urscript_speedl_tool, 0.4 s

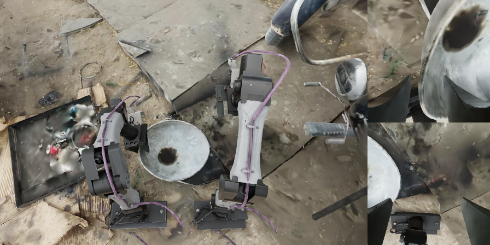R 157 657 389, -2 90 43, 100 0 5, 87. L -192 873 346, 36 93 3, 93 -36 -2, 41. Camera 954, -2 88 48, 100 2 0

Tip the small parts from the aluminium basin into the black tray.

speedl(in_tool([0.000, 0.000, 0.000, 0.00, 0.00, 0.00]), a=5) # right
rq_move(0) # right
speedl(in_tool([0.002, -0.001, 0.001, -0.01, 0.00, 0.00]), a=5) # left
rq_move(0) # left
